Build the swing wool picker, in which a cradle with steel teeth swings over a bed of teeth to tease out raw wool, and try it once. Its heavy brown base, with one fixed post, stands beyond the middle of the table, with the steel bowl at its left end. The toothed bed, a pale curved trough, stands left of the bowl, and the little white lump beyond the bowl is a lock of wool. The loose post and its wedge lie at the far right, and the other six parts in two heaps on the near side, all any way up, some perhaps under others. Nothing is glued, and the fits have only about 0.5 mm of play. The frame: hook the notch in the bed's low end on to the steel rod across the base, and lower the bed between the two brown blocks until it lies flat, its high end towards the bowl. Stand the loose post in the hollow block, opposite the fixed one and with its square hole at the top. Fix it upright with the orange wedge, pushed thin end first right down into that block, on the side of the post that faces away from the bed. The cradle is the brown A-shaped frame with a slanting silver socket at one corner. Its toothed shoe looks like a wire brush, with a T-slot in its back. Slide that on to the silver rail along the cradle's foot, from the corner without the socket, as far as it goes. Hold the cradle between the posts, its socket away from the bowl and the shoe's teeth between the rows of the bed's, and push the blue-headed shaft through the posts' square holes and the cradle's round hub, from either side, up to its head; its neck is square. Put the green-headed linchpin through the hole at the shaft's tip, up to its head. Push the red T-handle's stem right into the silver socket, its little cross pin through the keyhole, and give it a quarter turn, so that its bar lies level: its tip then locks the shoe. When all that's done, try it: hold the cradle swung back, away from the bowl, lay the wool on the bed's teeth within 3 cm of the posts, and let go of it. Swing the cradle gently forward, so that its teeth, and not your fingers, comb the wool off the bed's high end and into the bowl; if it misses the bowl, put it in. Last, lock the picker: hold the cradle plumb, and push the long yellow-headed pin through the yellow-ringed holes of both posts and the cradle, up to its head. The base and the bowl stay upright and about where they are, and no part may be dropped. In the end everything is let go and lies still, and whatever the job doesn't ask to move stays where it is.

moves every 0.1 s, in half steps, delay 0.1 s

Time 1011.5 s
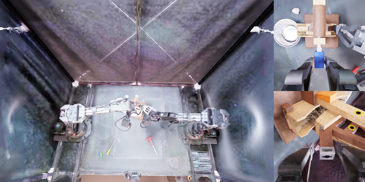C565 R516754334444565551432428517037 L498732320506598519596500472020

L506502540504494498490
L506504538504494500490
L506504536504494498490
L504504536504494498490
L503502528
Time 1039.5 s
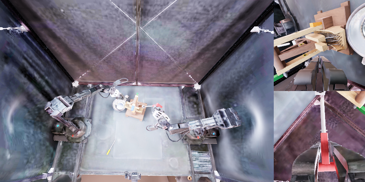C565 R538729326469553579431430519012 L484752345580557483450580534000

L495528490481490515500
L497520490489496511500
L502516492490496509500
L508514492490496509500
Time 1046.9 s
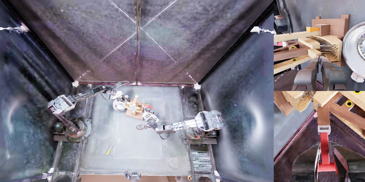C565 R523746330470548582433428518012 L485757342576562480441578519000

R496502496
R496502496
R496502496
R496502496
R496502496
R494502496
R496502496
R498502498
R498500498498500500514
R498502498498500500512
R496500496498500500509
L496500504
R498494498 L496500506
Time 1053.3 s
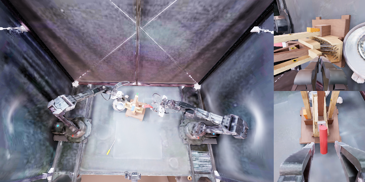C565 R531738328431569520528499596034 L486757342575562480441578519000

R488508501
R486510501
R488506501502496500500
R490506499
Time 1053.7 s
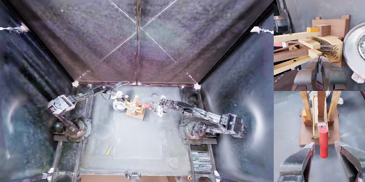C565 R529740329431569520527498596034 L486757342575562480441578519000

R488502499
R492500498
R494498496
R494494496
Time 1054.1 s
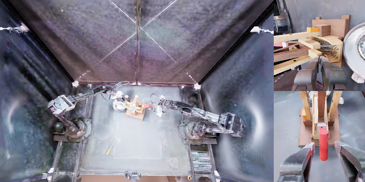C565 R529741329431569520526498596034 L486757342575562480441578519000

R496494498
R496494496
R496494496
R496494498
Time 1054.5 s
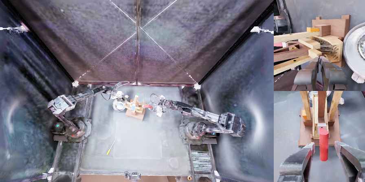C565 R528741329430569520526498597034 L486757342575562480441578519000

R496494498
R496494498
R496494498
R496494498
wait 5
R500500498500500500472
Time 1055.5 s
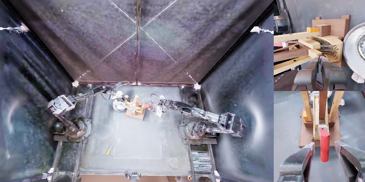C565 R528741329430569520526498597034 L486757342575562480441578519000

R502502500500500500472
R500500500500502502484
R500500500498502502494
R500500500500500500494
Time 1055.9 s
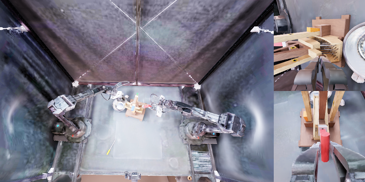C565 R528741329430569520526498597013 L485757342576562480441578519000

R502500500498502500494
R502500500524476493490
R502502500549452485490
R502502500565438483490
R502502498567434480490
R502502498567434480490
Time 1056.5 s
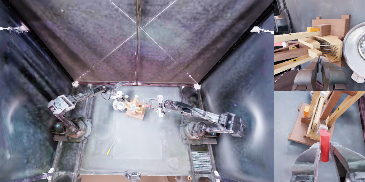C565 R528740329430568520489462592013 L485757342576562480441578519000

R502504498567436480490
R502502498567436480490
R504504498567434480490
R504504500567434480490
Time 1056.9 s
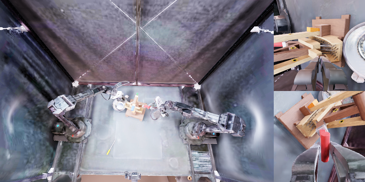C565 R528740329430569519449433554013 L485757342576562480441578519000

R502502502567436482490
R502502500542462490490
R502502502516486497490
hold
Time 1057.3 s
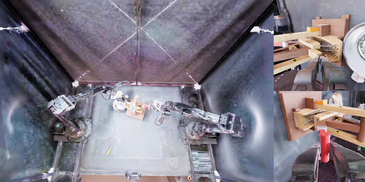C565 R528740329430569519433428516013 L485757342576562480441578519000

hold
R502500502
R504502504
hold
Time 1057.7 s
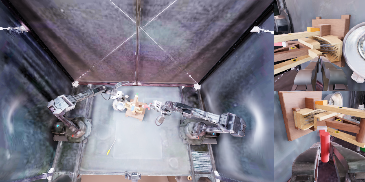C565 R528740329430569519433427516013 L485757342576562480441578519000

hold
hold
R502502502
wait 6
R502496498498500492490 L488486505498496502500
R504492498495500486490 L477472511496494502500
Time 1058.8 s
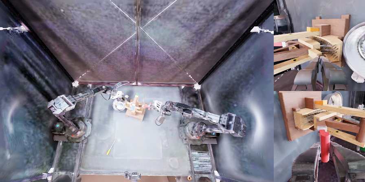C565 R528740329431570519432429518013 L485757342575563480440578518000

R504476496493498474490 L475460519492490506500
R504468496490498464490 L477456527489482511500
R502460496490498458490 L487462529485478517500
R500458496490498456490 L494468530485476521500
